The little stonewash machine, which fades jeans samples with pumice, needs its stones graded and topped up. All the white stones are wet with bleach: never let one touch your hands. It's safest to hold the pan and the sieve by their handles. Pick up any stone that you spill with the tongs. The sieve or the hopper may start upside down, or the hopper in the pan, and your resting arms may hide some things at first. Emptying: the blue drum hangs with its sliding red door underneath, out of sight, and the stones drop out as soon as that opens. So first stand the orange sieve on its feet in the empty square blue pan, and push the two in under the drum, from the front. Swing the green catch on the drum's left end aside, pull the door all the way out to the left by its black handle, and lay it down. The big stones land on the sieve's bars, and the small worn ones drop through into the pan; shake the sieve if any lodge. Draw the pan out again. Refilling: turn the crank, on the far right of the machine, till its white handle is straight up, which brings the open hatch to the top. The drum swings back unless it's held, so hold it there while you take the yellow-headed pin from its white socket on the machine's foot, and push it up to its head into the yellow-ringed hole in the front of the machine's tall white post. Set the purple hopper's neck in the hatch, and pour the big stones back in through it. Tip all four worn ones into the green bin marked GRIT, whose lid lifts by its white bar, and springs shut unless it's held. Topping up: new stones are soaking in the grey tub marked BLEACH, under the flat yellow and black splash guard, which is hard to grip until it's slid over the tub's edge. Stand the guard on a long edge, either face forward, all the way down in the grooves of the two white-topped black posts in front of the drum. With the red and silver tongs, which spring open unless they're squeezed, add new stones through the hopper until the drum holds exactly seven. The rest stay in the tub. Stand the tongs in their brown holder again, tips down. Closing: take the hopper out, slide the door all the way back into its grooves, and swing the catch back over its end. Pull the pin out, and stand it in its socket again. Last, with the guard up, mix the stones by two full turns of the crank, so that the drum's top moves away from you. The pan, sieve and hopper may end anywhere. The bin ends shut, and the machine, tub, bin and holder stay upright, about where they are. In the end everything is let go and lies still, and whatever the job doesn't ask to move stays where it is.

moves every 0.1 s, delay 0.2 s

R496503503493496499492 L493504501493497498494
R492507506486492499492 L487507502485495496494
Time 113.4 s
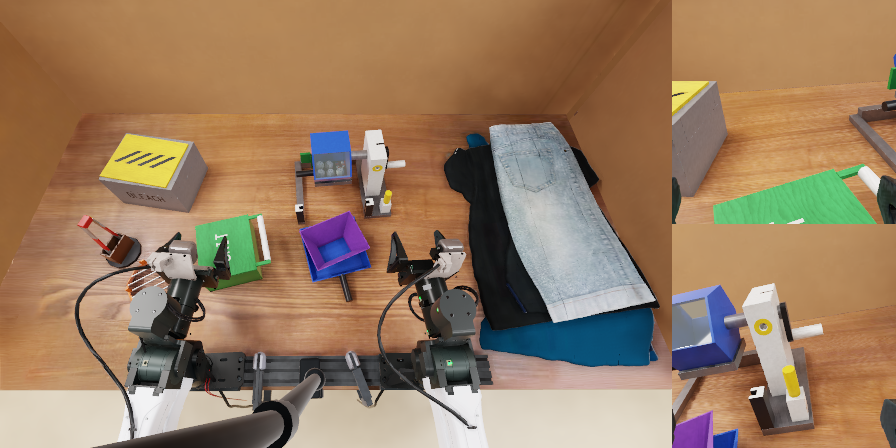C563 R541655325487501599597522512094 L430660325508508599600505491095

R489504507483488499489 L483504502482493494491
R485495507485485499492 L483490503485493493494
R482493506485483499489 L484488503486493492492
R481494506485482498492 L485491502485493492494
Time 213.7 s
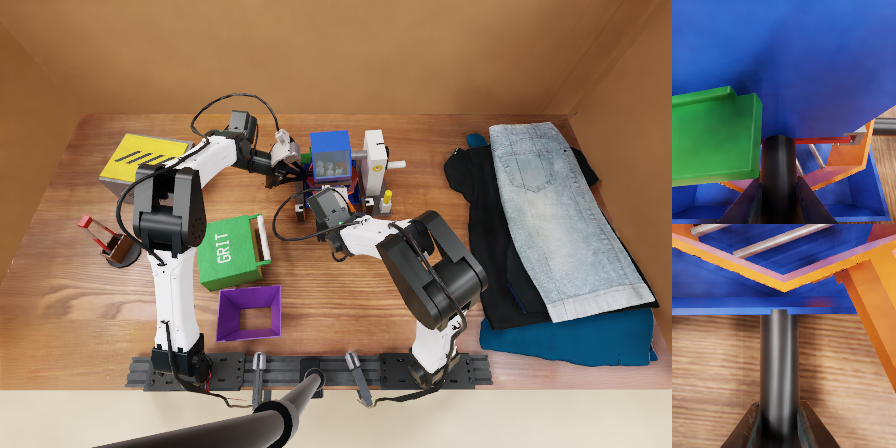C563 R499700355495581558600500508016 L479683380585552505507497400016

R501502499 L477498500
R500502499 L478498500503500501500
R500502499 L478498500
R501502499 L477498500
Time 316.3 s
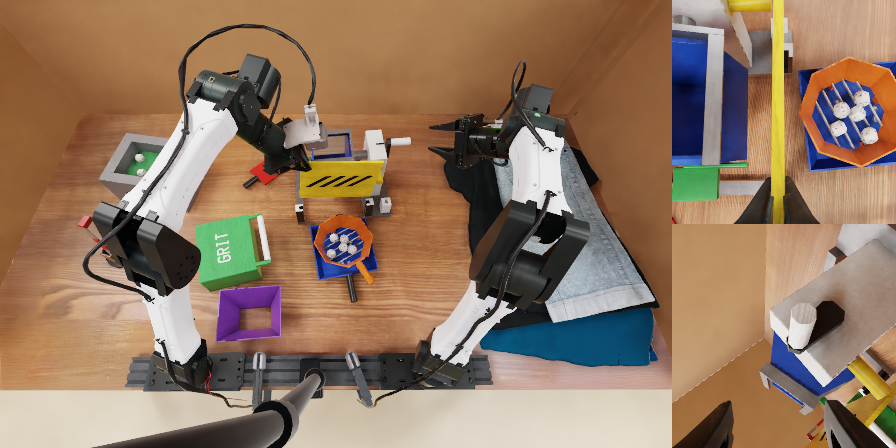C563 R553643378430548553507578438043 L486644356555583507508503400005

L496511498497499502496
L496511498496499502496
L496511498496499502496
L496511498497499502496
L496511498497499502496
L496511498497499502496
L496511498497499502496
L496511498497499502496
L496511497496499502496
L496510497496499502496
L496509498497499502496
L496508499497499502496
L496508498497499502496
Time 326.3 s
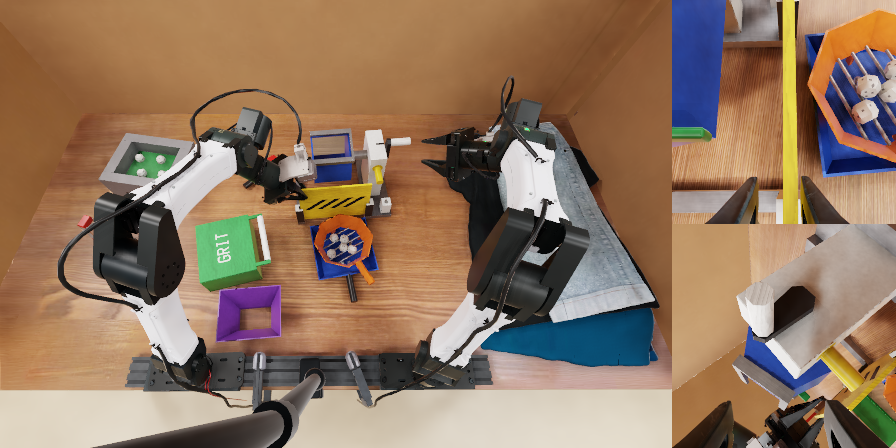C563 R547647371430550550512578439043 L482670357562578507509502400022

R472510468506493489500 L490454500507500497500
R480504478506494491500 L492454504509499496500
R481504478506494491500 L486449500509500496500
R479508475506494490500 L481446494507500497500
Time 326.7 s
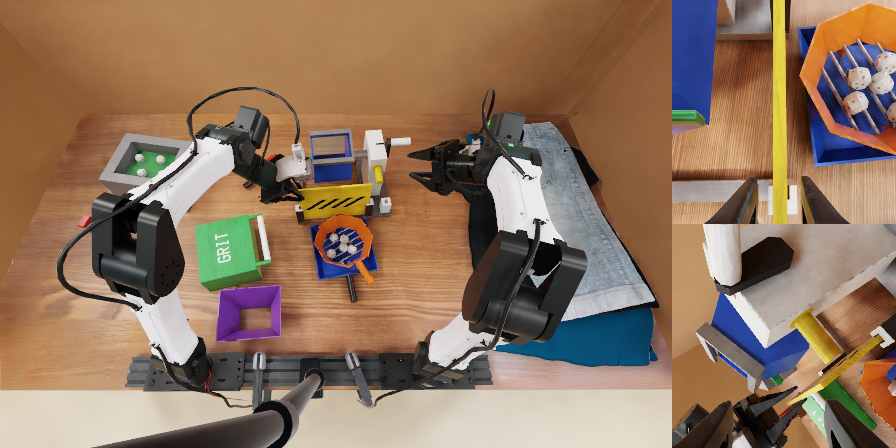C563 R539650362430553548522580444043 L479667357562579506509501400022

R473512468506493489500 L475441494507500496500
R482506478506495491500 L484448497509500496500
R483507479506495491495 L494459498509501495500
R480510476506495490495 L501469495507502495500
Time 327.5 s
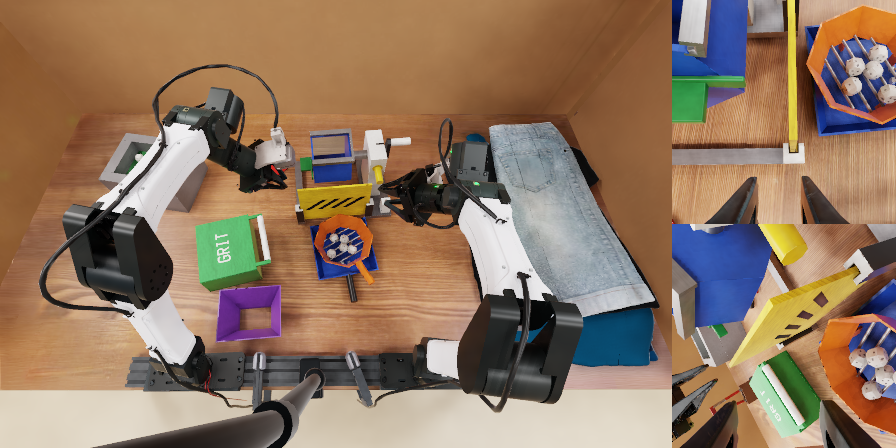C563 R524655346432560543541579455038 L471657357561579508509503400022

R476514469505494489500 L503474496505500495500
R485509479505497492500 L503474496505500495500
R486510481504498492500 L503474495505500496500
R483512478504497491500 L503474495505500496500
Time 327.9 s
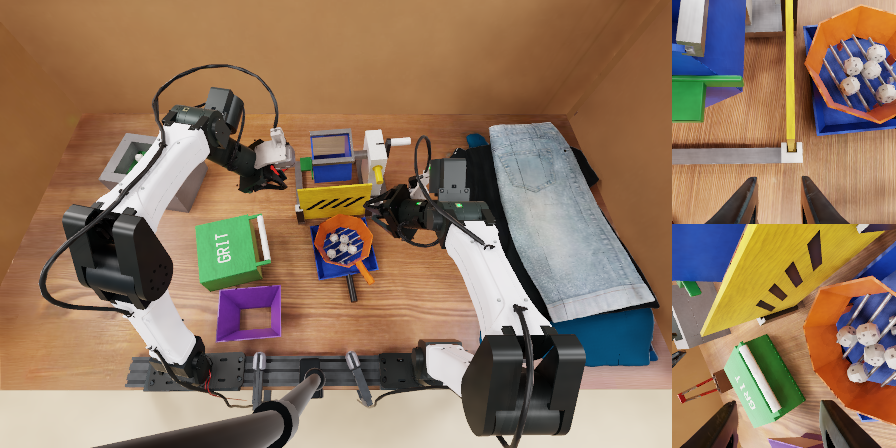C563 R516659337434563542552578464038 L471657356561579508509503400022

R477514471504496490500 L503474496505500496500
R486509481503499492500 L502474496505500496500
R488511482503500492495 L503474496505500496500
R485513479504499491495 L503474496505500496500
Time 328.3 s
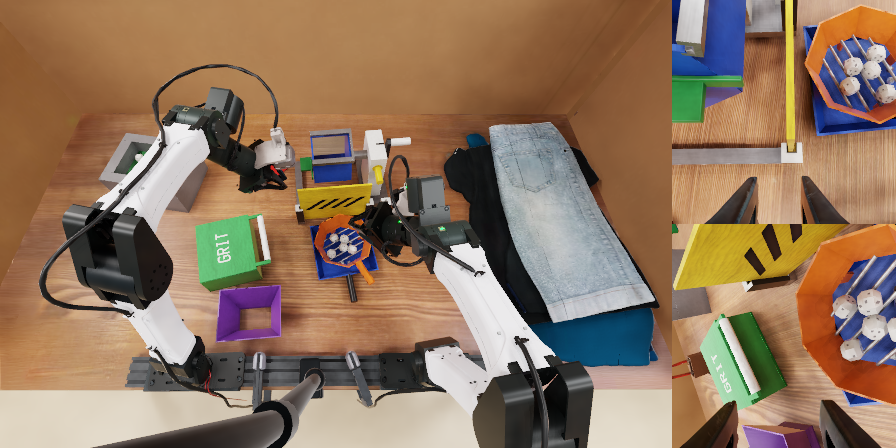C563 R508661329436566539559575471038 L471657356561579508509503400022

R479516472504497490500 L503474496505500496500
R488510483504500492500 L503474496505500496500
R489511484504502492500 L503474496505500496500
R486513481505501491500 L503476496504500496500
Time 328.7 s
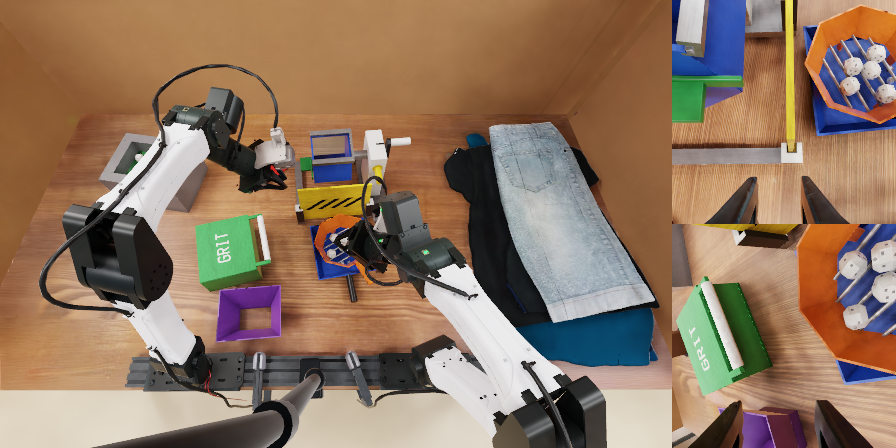C563 R500665320438569536567571479034 L471657356561579508509504400022

R481514474505499490500 L502483496502500497500
R491511486504502492500 L501493497
R491510488505503493500 L501500498
R486511483506502492500
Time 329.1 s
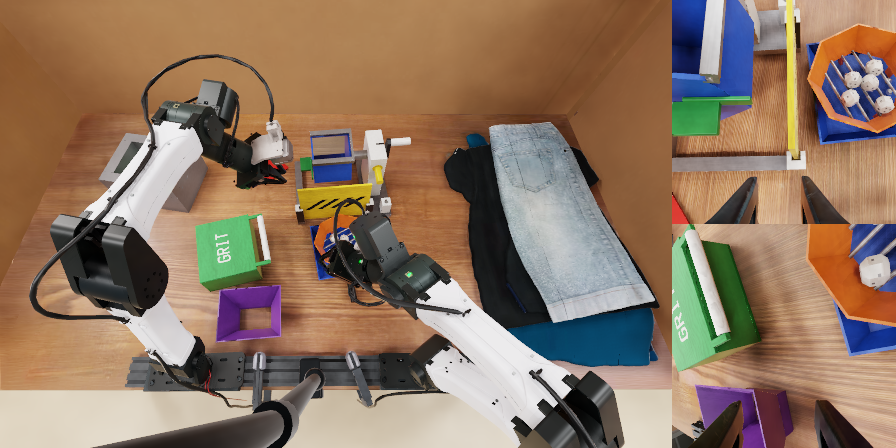C563 R492668311441573535574566487034 L472651356563577511508508401022

R481513476506500491500
R490510487505503493500
R491512489505504492495
R487514485506502491495
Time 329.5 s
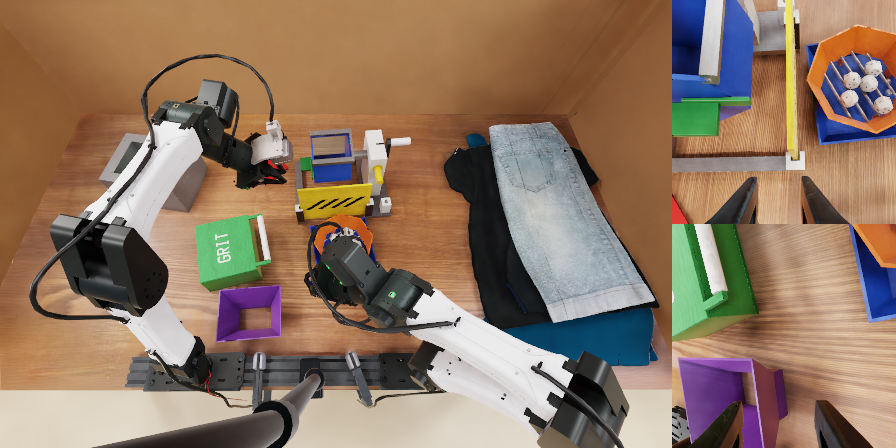C563 R485671303443575534579561495034 L472651356563576511508508401022

R482515480506500491500
R488509490506503494500
R489503494506504496500
R488499496507504497500
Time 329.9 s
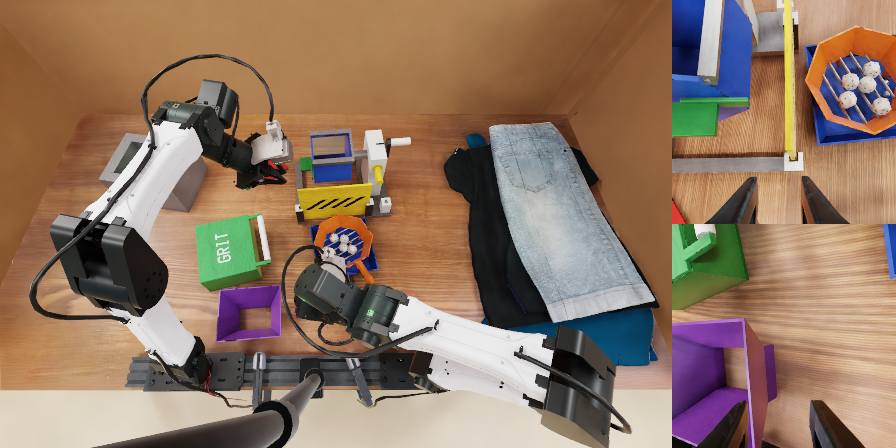C563 R480677295450580533585553501029 L472651356564576511509507401022

R485498495506502498500
R486495497506503499500
R487494499506503500500
R489493500505503501500
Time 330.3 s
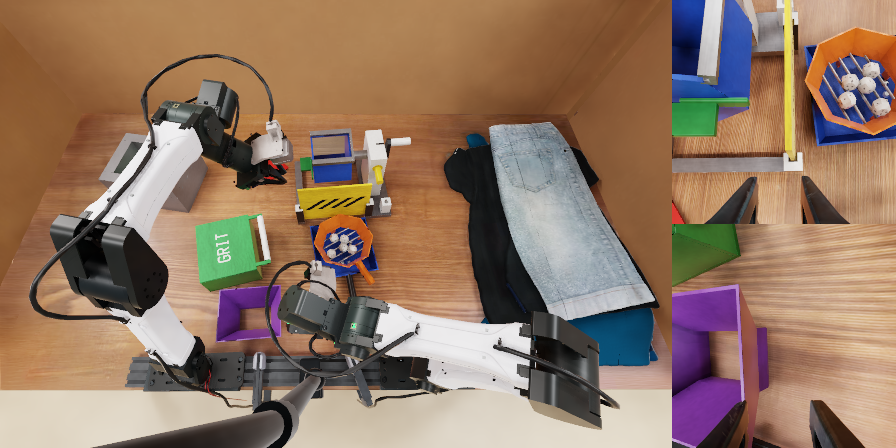C563 R477680291454582534588548504029 L472651355564576511509507401022

R490493501505503501500
R490493501505502501500
R489493500505502501500
R489493500505502501500
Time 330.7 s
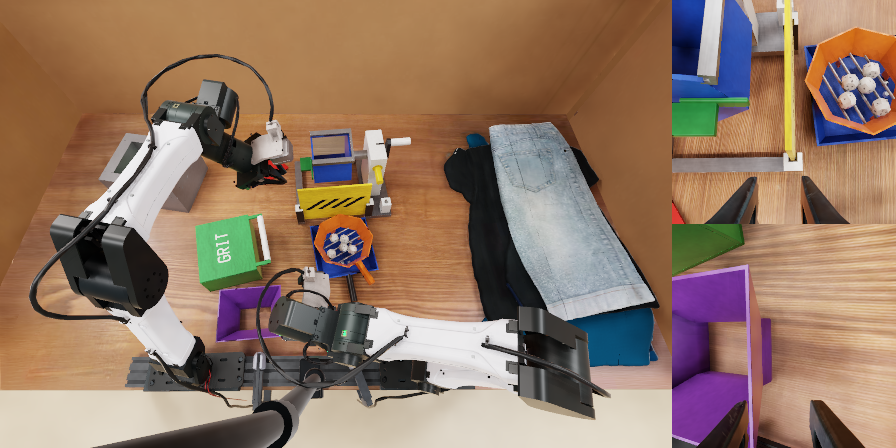C563 R475680288455582535589546506029 L472651355564576511509507401022

R490492502504503501500
R493491505504503502500
R494491506504503502500
R495492505503503502500
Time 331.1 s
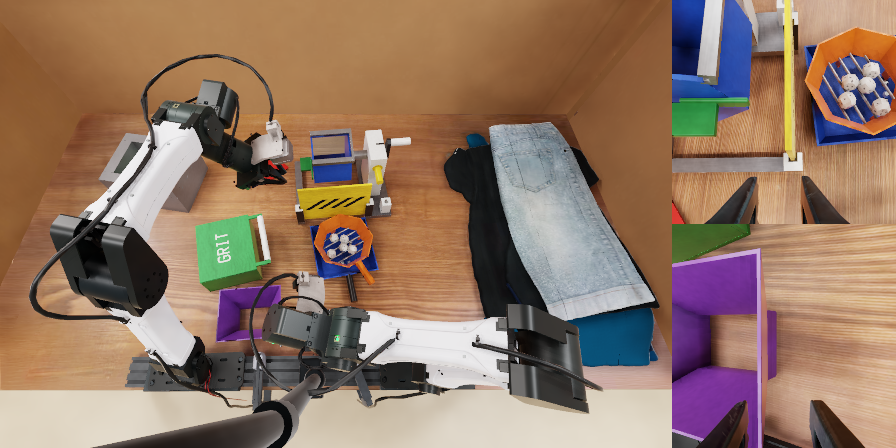C563 R474681287456582535589545507029 L472651355564576511509507401022

R495492505503503502500
R495492505503503502500
R495492505503503502500
R495492505503503502500
R495492505503502502500
R495492505503502502500
R495492505503502502500
R495492504503503502500
R495492504503503502500
R496494504503502501500
R497495503503502501500
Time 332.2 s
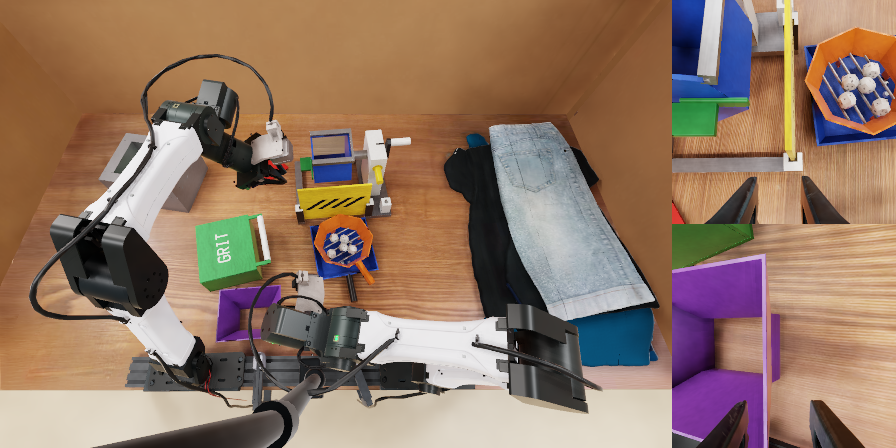C563 R473680288455582536589546506029 L472651355564576511509507401022

R497495503502502501500
R498495503502502501500
R497495503
R497495503
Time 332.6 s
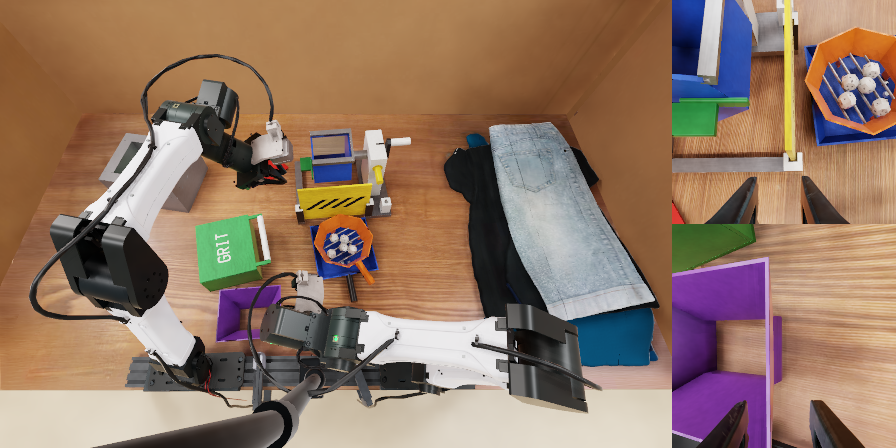C563 R473680288455582537589546506029 L472651355564576511509507401022

R498495503
R498496503
R498496503
R498496503
R498496503
R498496503
R492504506
R488511509
R488515509
R493514507
R496512508502501499500
R498511508
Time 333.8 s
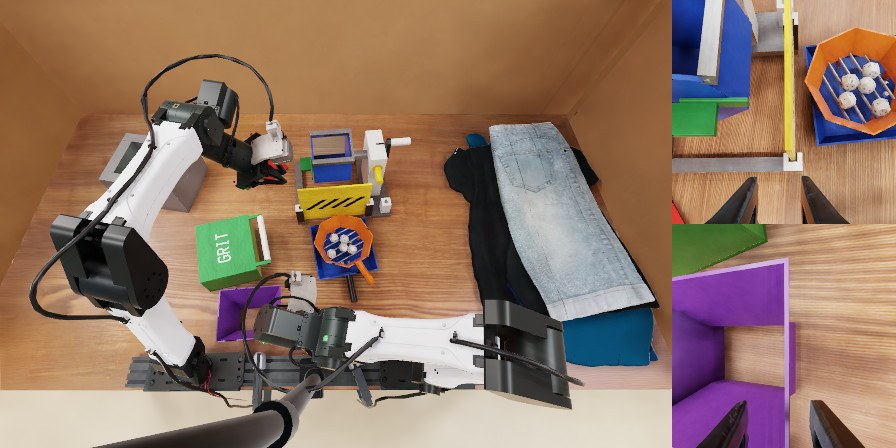C563 R468683289454580537588547506029 L472651355564576511509507401022

R500512508
R502513508
R502513507
R502514506
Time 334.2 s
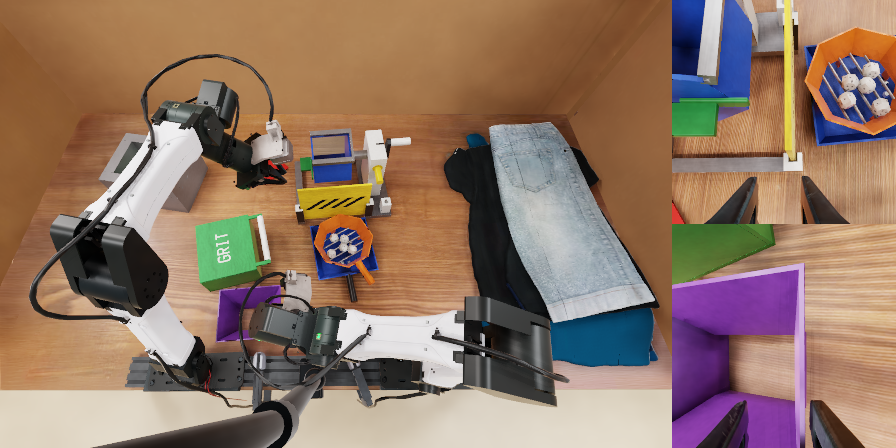C563 R465685291453579538587549506029 L472651355564576511509507401022

R503514505
R505511505
R506509504
R506507503
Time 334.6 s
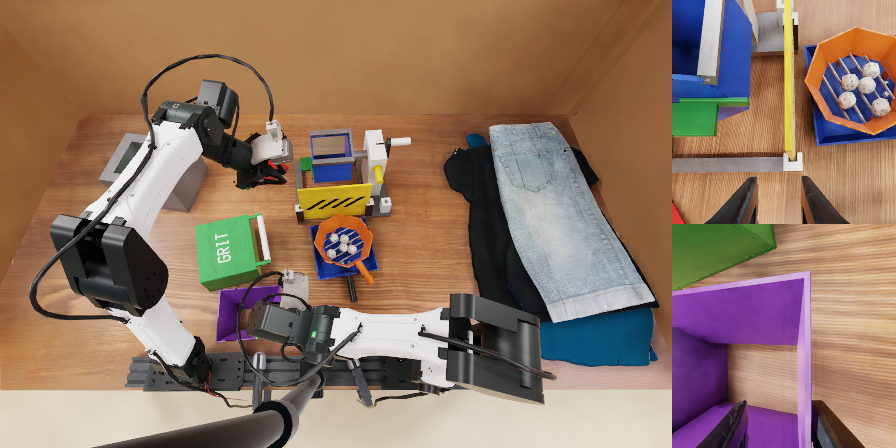C563 R464687292453579539587549506029 L472651355564576511509507401022

R507508502
R506507502
R506507502
R506507502
R506507502
R506507502
R506507502
R505505501
R503502501
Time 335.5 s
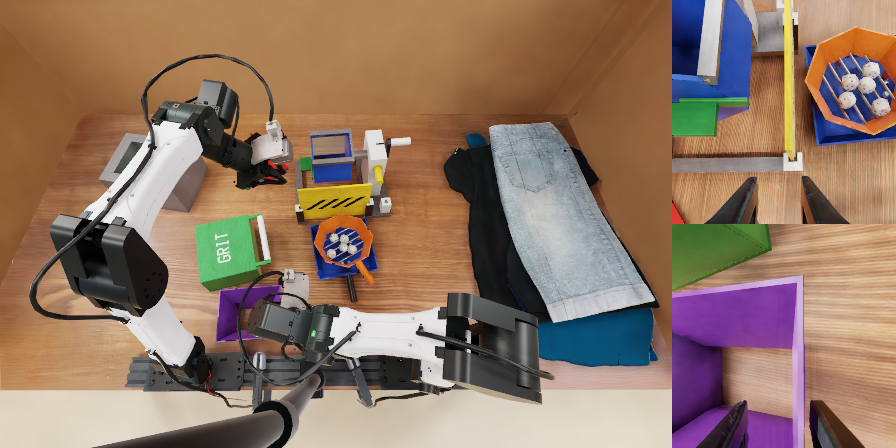C563 R465688292454580539588547506029 L472651355564576511509507401022

R502501501
R502501501
hold
hold
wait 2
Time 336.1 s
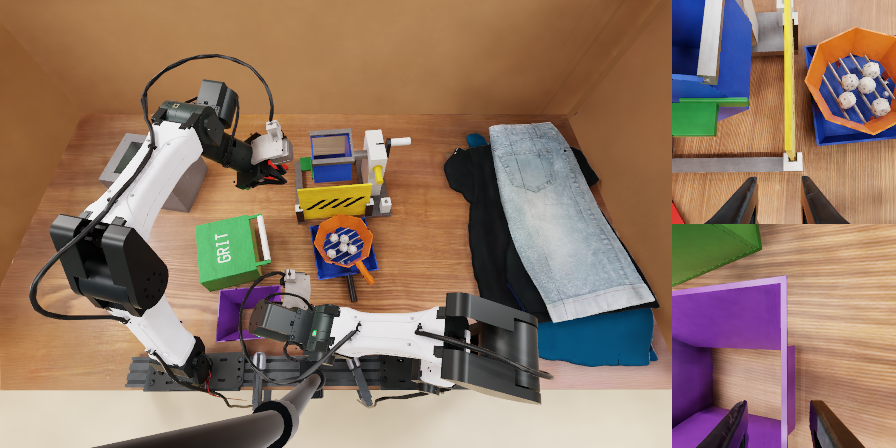C563 R466689292455580539588546506029 L472651355564576511509507401022

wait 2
R500499500500500501470
R500499500500500501470
R500499500500500500492
hold
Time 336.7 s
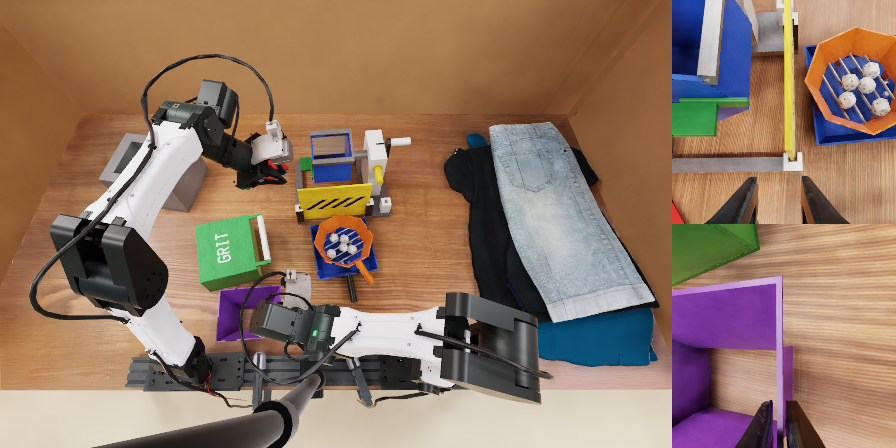C563 R466689293455580539588547506002 L472651355564576511509507401022

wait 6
R504485497 L498503495500493499500
R509471494499500501498 L496506491500485499500
R505470495 L496502489499485499500
R506474491499501506498 L495493489500484499500
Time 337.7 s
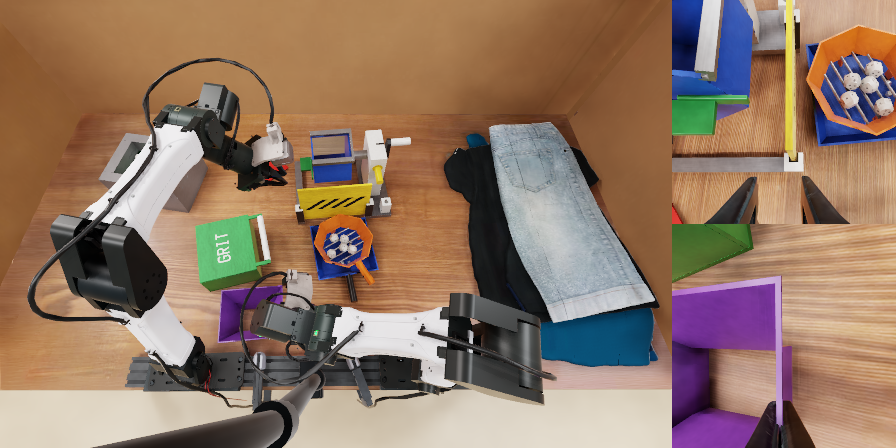C563 R470688292459583538591542506002 L471655355564576513513506401022

R514480485498502506498 L497493491501484499500
R525485480497503506498 L497498489499483500500
R521492484498503505498 L497498492499486500500
R525494492498504502498 L496498493499485500500
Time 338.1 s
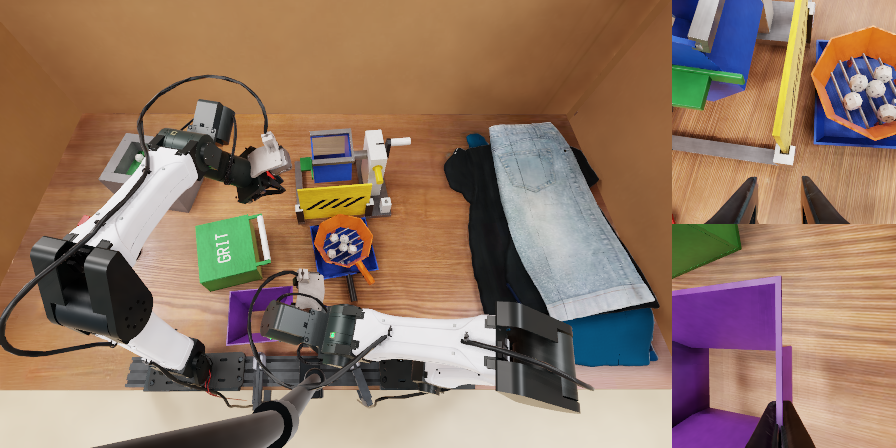C563 R476681288457582537589545505002 L470655351562575522528506404022

R531493498498504501498 L496498494500484500500
R538491500498504501498 L496499491500482500500
R524492500499503502498 L496496494501485500500
R521492507498501501498 L495497494500485500500
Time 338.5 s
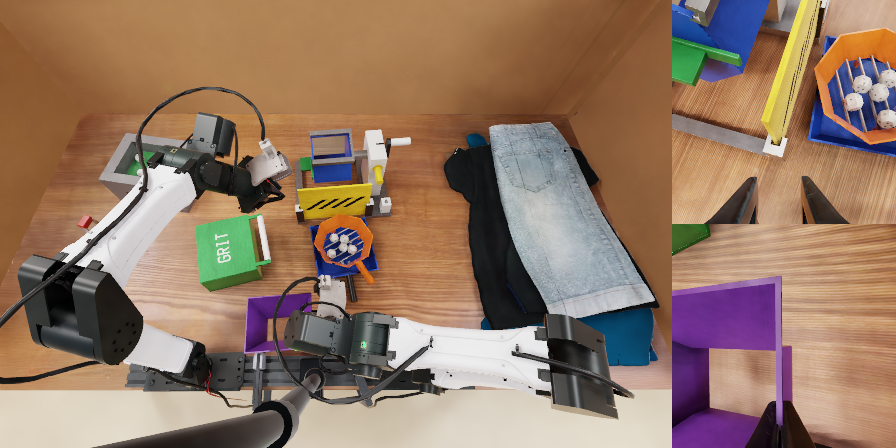C563 R488679286459583537590543502002 L470657349558576529540505409022

R525493513498500499498 L495499495501484500500
R531489517499499498498 L495500492501482500500
R518492509499496499498 L495498494501485500500
R515491511499493499498 L494497495501484500500
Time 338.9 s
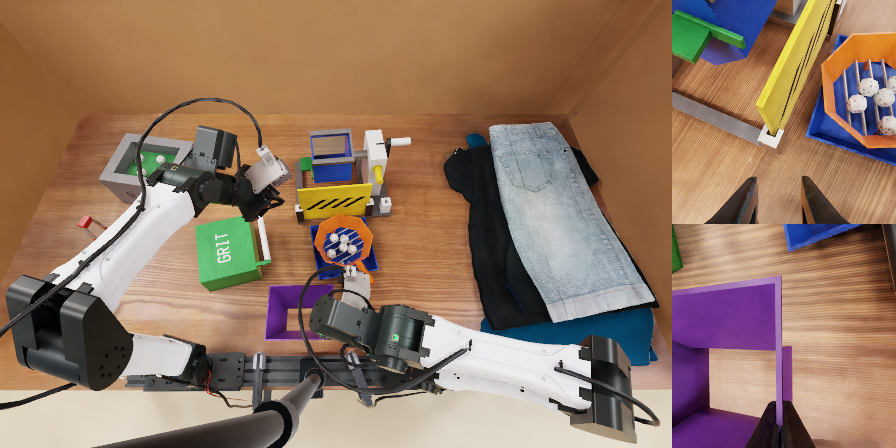C563 R499676291463584539591542496002 L469658346554576536552504415022

R517488516499493499498 L493498496501483499500
R521482522500493499498 L493500493501481499500
R508480515501491502498 L494498496501484500500
R506478515501489502498 L493498496501484500500
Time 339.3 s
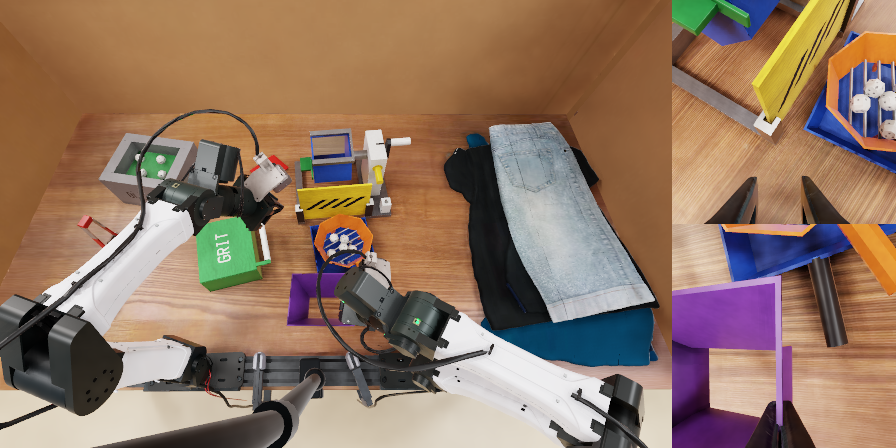C563 R509676297469588538593536492002 L468660343549576543563503422022

R511479518501490501498 L493498496502482500500
R516477524502491501498 L492499494502481499500
R508481518502490502498 L493497497502484499500
R508481517503488501498 L492498498502483500500
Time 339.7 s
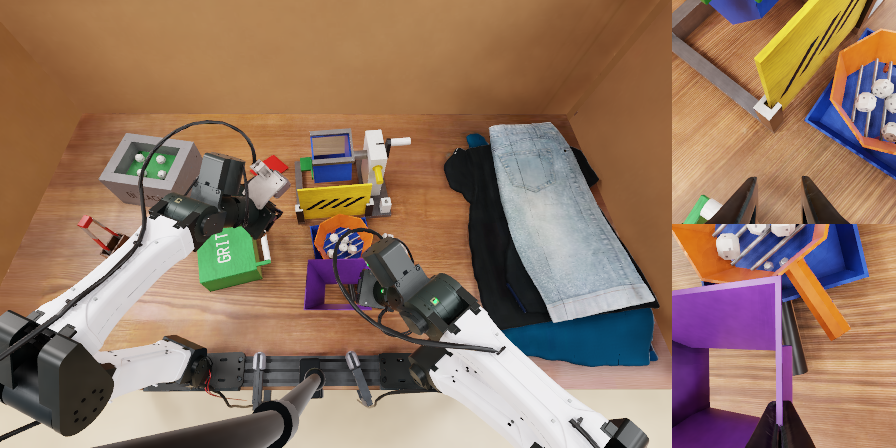C563 R519671305472588538594533493002 L467662340542577548574502433022

R511479520503489500498 L492499497502482500500
R516476527504490500498 L492499494502480499500
R508479521505490501498 L492497498503483499500
R509479521506490500498 L491497498503482499500
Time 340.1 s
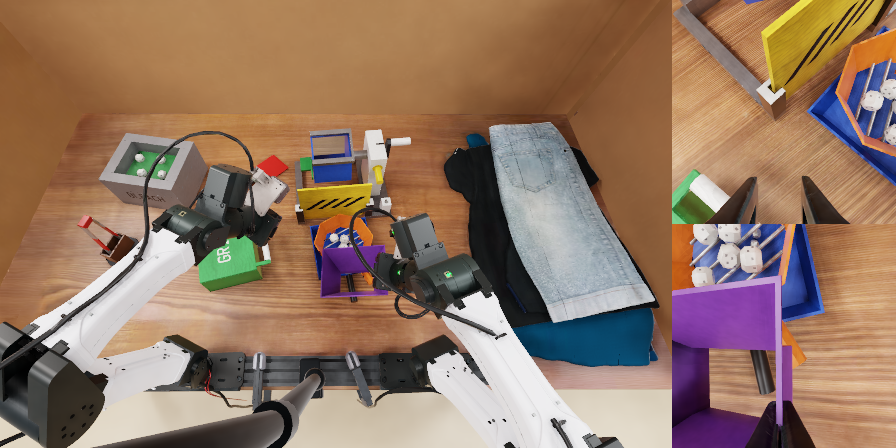C563 R526668311474590536595529494002 L467663337536578552581501442022

R513478522507490500498 L491498497503481500500
R519475529508492499498 L491499495503480500500
R511479522507491500498 L491497498504483499500
R511478522508491499498 L489497498503482499500
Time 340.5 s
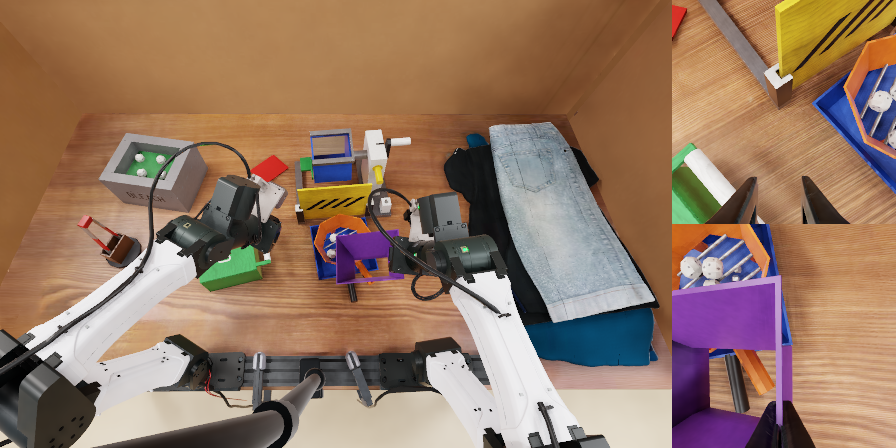C563 R534663318477590538597526498002 L467665335529578556588501453022

R515477523509491499498 L489498496503481499500
R520473529510492498498 L490498494503480499500
R512478522508492499498 L490498496503483500500
R511477523509491498498 L489498497503482500505
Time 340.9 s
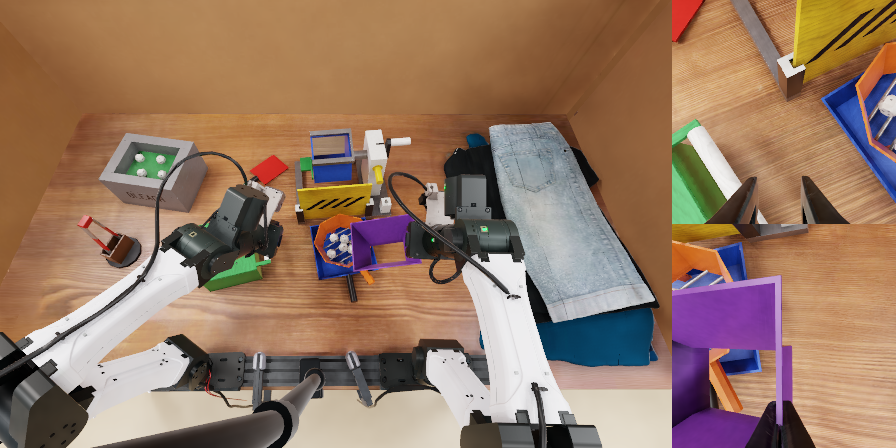C563 R542659324480588542598521503002 L466666332521578559594500465022

R513475526510491498498 L489499496503481500505
R518471531512492498498 L489500493503479500500
R511477525510492499498 L489499496504483500500
R502474529511492501498 L489499497504482500500
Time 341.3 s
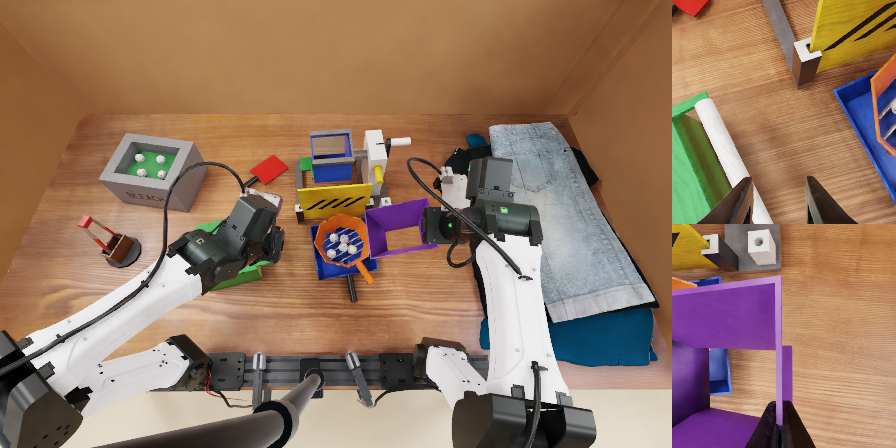C563 R550654331483587547599515508002 L465667329513579560598501478026

R496470535512492503498 L488500496504480500500
R495464542513493504498 L489501494504479500500
R494472530510495504498 L490499498504483500500
R483475527507496507498 L490500499504482500500
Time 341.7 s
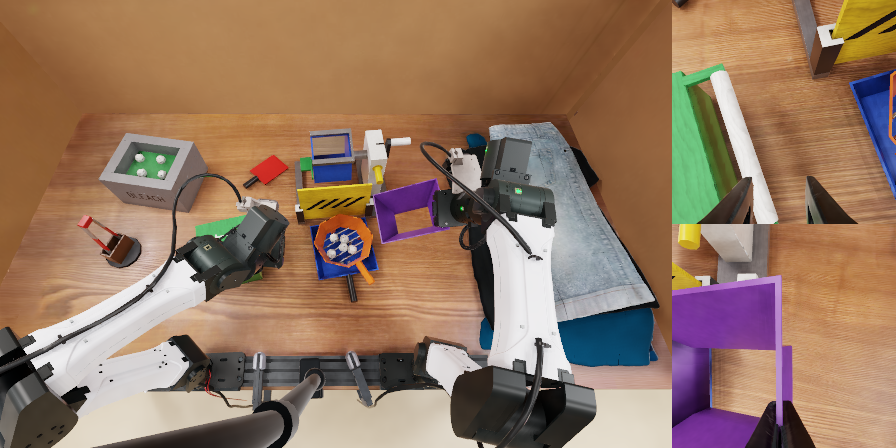C563 R552647340482583553598512514002 L463669326504579561600501493026

R472475528506496509498 L490501498504481500500
R465472533506497512498 L492502497504480500500
R469477526505498511498 L493498501506483499500
R467477523504499512498 L493502510507485499500
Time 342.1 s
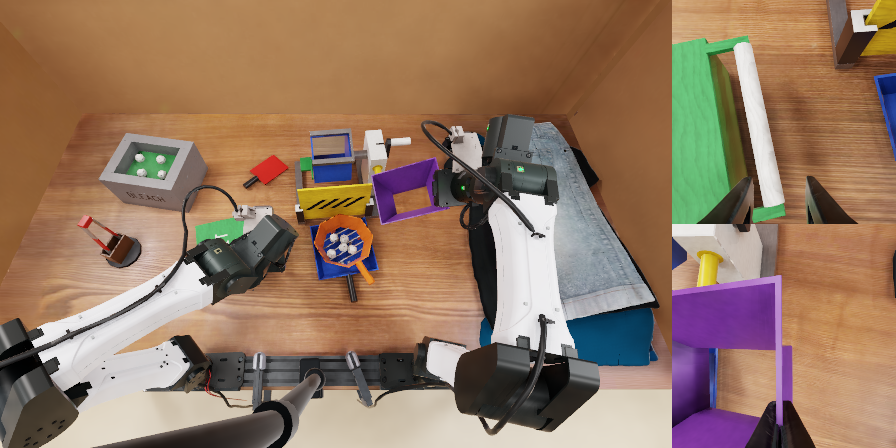C563 R549642348479580556598513518002 L461672323494580559600502507026

R462477524503499513498 L491509516506487499500
R456475527503499515498 L489517518505488501500
R465479521503500514498 L487515512503490502500
R465479520502500514498 L489507508503493503500
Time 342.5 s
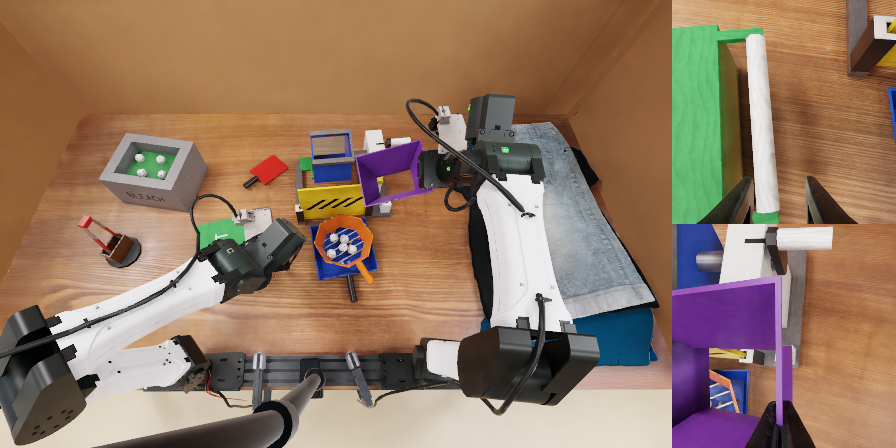C563 R540637355473577558596520519002 L461675326490579560598499518026

R461477522502500514498 L492498506504495502500
R454475526502499515498 L493497506505495502500
R463479520502499514498 L493497506504496502500
R464480519501499514498 L493497506504496502500
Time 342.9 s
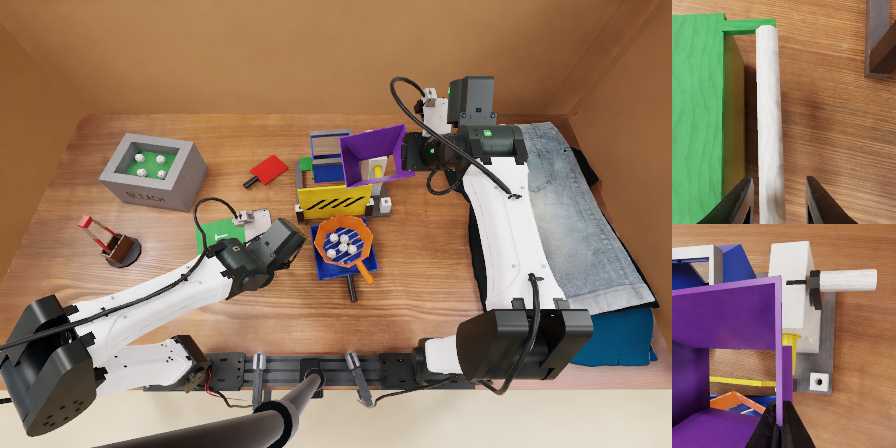C563 R531633362467574559594527519002 L460678326488580559598500521026

R462478520501499514498 L493497505504496502500
R458477522502498514498 L493497505504496502500
R462480518501498513498 L493497505504496502500
R470489515501499511498 L493497505504496502500
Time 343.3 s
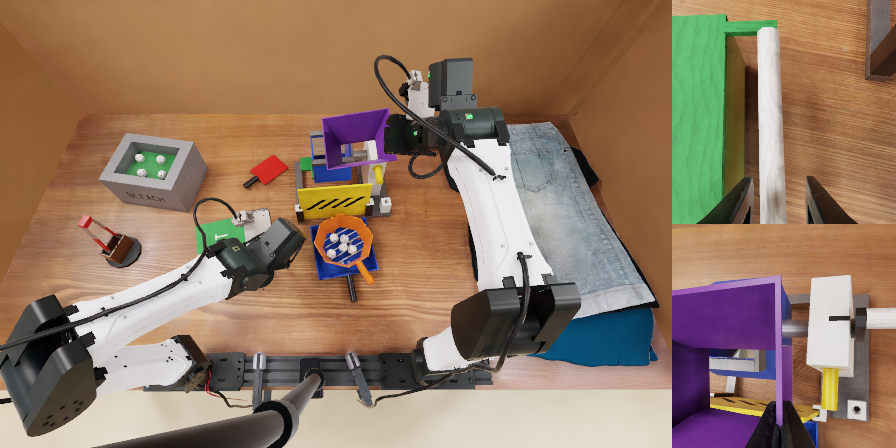C563 R521629369461570560591536518002 L460678327488580559598499521026

R476497513501499510498 L493497505504497502500
R480501511501498509498 L495497505503497502500
R482506507499498507498 L496498503502498502500
R482511504497497506498 L497498503
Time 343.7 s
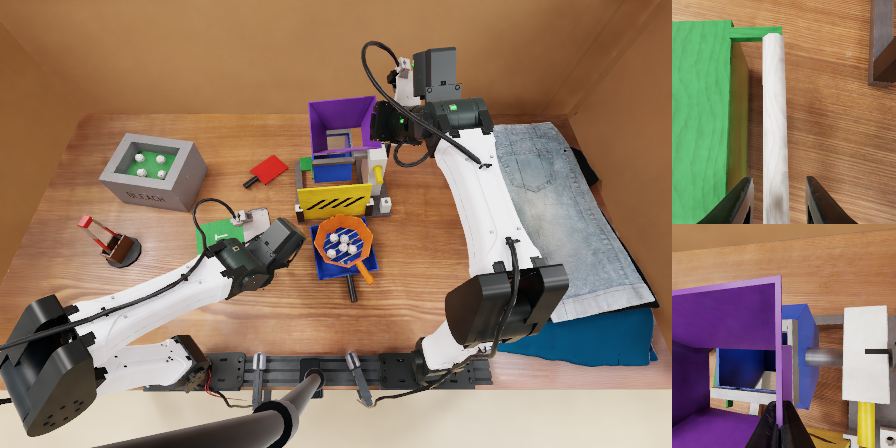C563 R518627373458566563590540519002 L459678327486578561597500523026

R482512504497497506498 L498498502
R483511505498497506498 L498498502
R483510504498497506498 L498498502
R483510503497497506498 L499498502
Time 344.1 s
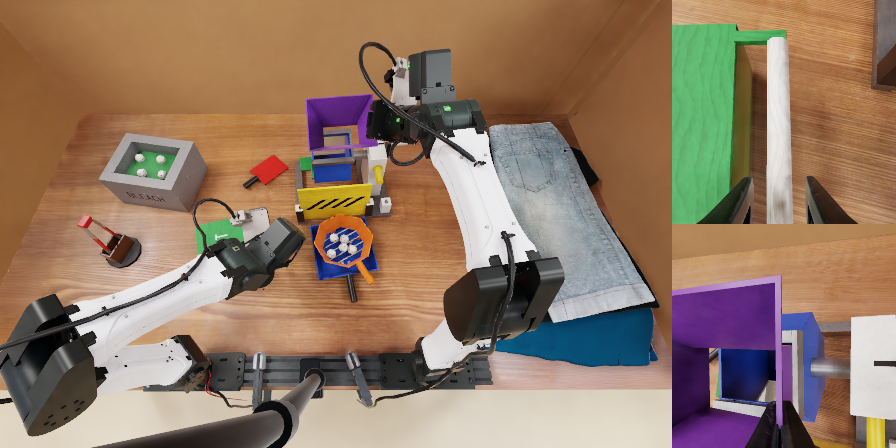C563 R516630375457565563589541518002 L459677327485578561597500523026

R484508501497497505498 L499498502
R485506500498497505498 L499498502
R486504500498497505498 L498498502
R487504499498497505498 L499498502
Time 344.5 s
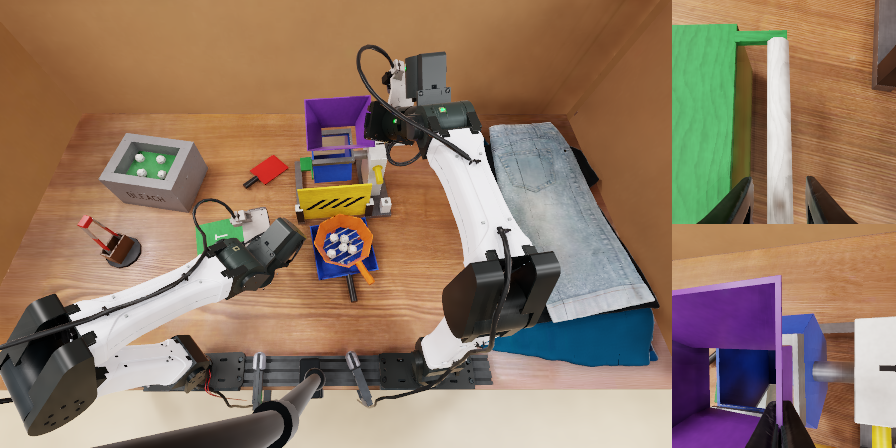C563 R515631376457565562589542518002 L459678327485578561597500523026

R487503499498497505498 L499498502
R487503499498497505498 L499498502
R487503499498497505498 L499498502
R487503499499496504498 L499498502
R487503499499496504498 L499498501
R489503499498497504498 L500498501
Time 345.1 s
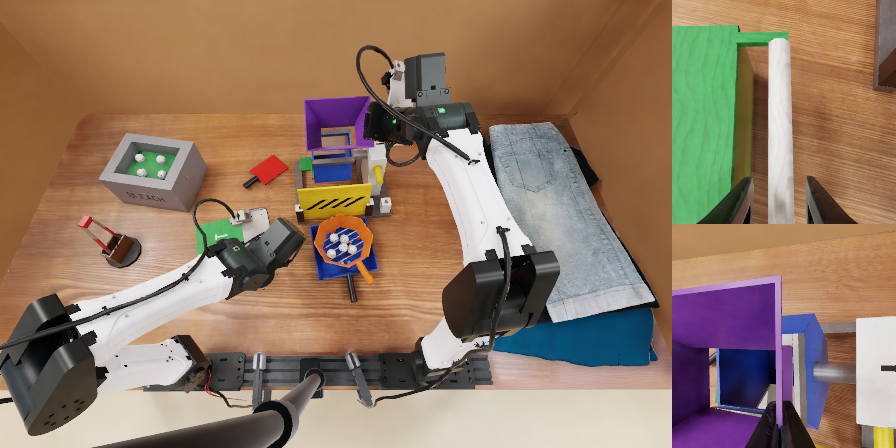C563 R515631376456565562588543518002 L458677328485578561597501524026

R491503500499498503498
R491502500499498503498
R491502500499498503498
R492502500499498503498
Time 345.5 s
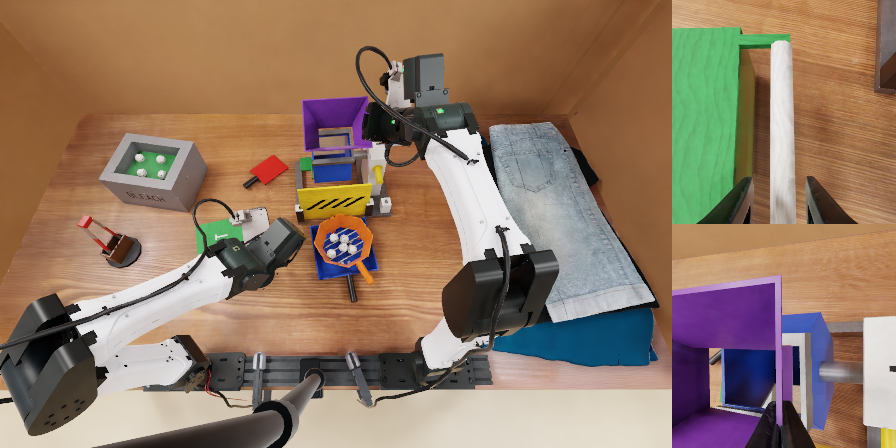C563 R514632376455565562588544519002 L458677328484577561597501524026

R492502500499498503498
R492502500499498503498
R492502499499498503498
R492502500499498503498
R493502499499498502498
R494502499
R494501500
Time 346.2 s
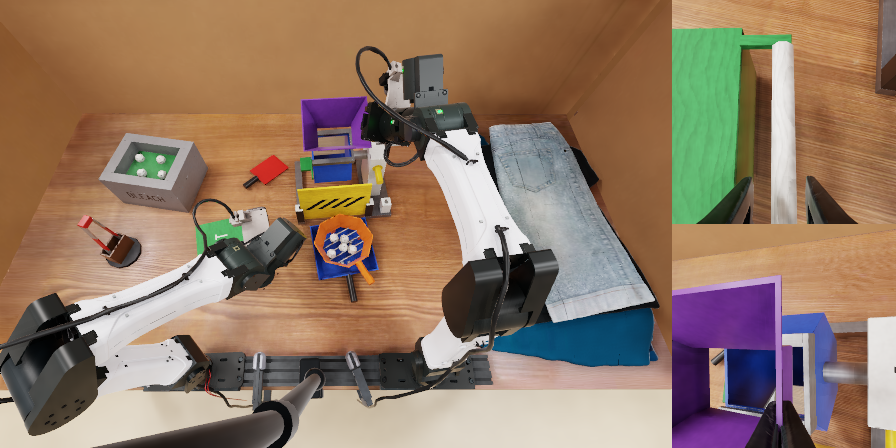C563 R513632376454564561587545519002 L458677328484577561597501524026

R494501500
R494501500
R494501500 L501499501
R494500500 L501499501
R496500499
R497500500 L501499501
R497500500
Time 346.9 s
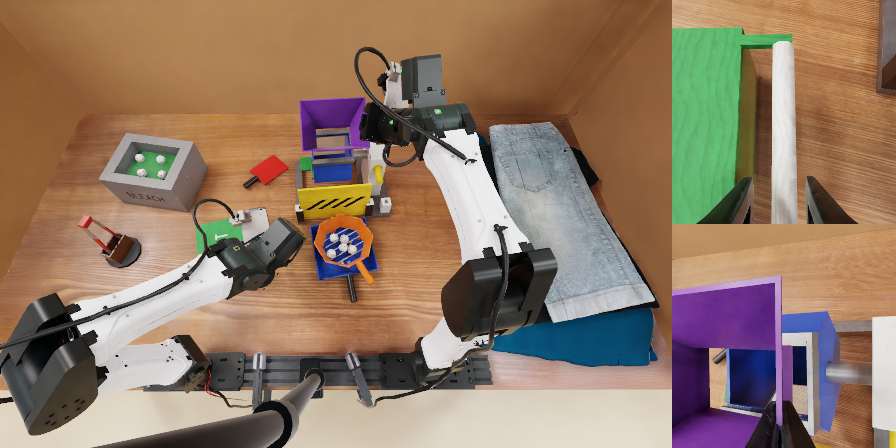C563 R513632376453564561587545520002 L458677328484577561597501524026

R497500500
R496503500499499500498
R496506501
R496507501498499499498
R497508501
R497509501498498498498
R498508501
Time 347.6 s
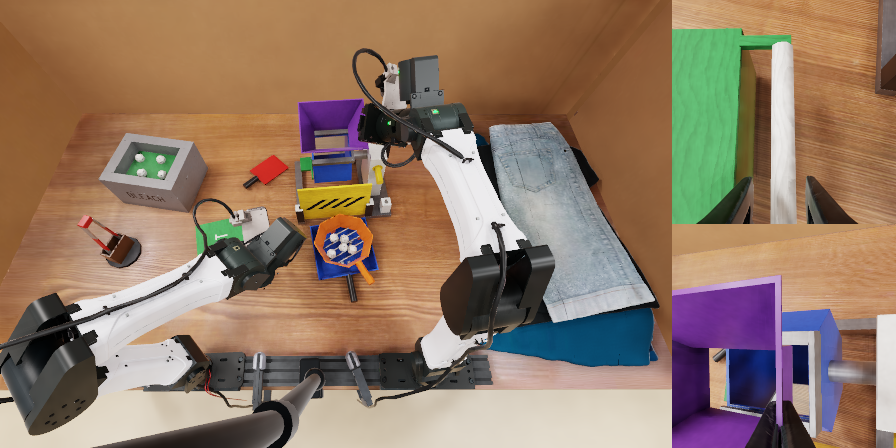C563 R512634376453565559587545520002 L458677328484577561597501524026

R499506501
R499502499
hold
hold
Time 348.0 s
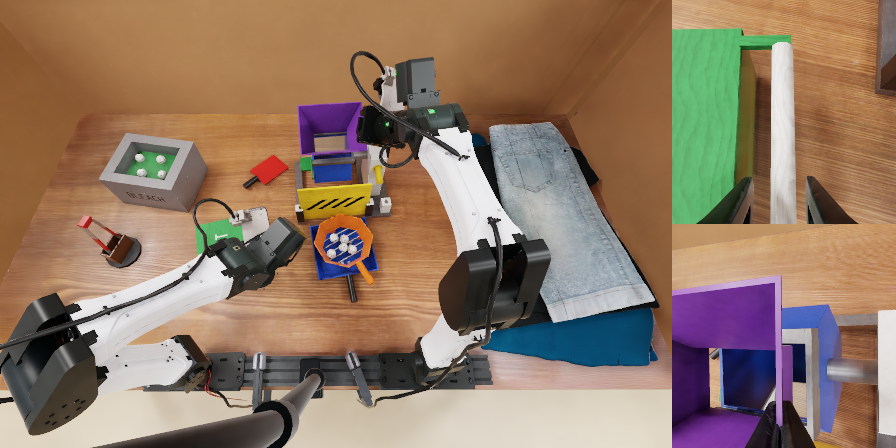C563 R511636377453566558587545519002 L458677328484577561597501524026

hold
R499503500
R499506500
R499508501
R500510502
R500509503
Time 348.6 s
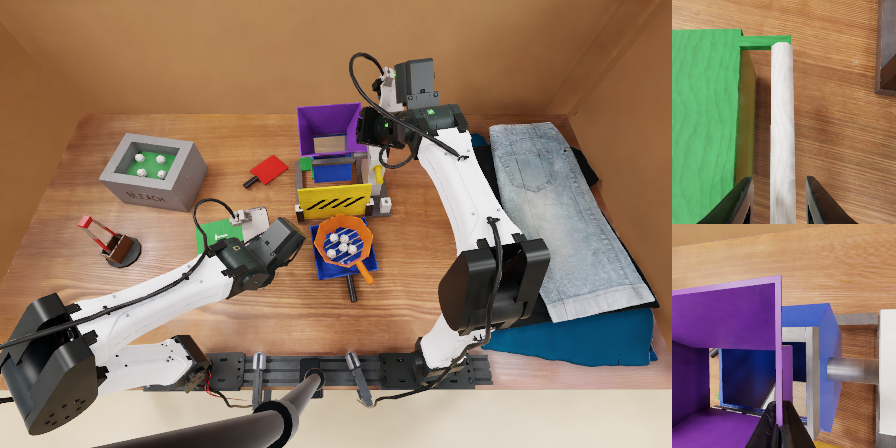C563 R511637376453567557587545520002 L458677328484577561597501524026

R500509503
R500507503
R500505502
R500503502
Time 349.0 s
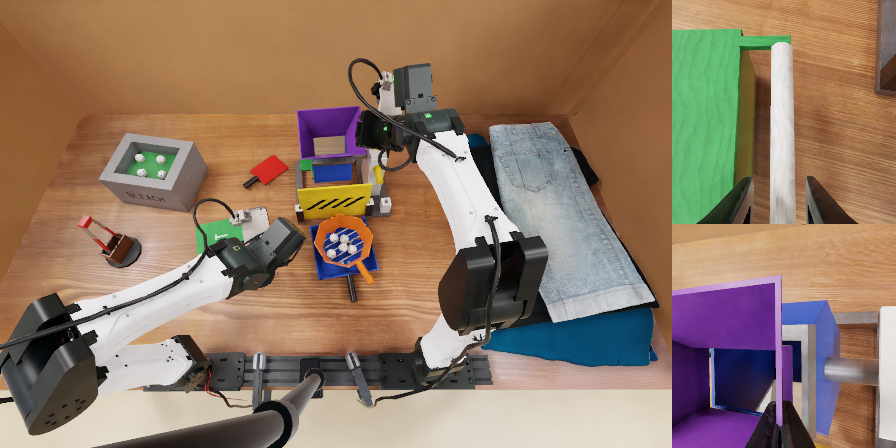C563 R511639377453567558587545520002 L458677328484577561597501524026

R500503501
R500503501
R500502501
R500502501
R500502501
R500502501
R500502501
R500502501
R500502501
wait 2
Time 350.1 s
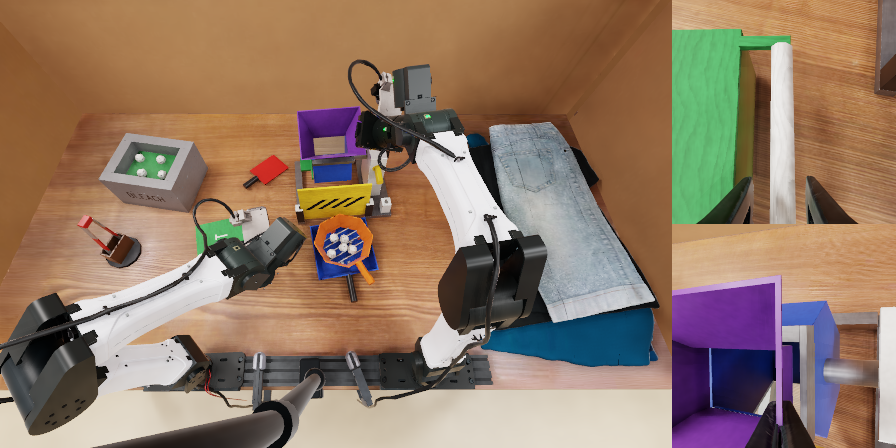C563 R511640377453567558587544520002 L458677328484577561597501524026

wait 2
R500503501
R501506502
R501507502
R501507502
